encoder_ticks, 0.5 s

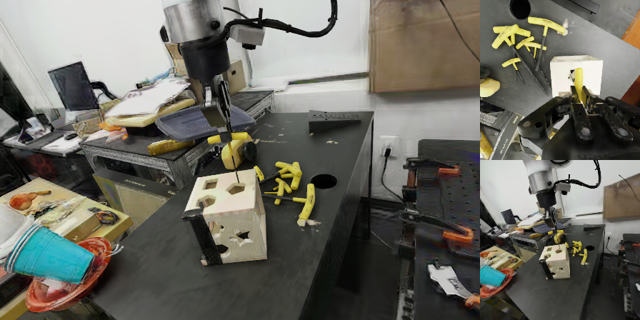R joints 9 4 11 -125 -4 131 -2, 515 184 261, 2 -2 -100, -39 92 -3, 13. Camera 236 539 440, 53 -71 -47, -85 -48 -22
2153,2093,2175,625,2005,3535,2029,13

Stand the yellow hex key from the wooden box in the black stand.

2113,1997,2125,609,2052,3450,1900,0
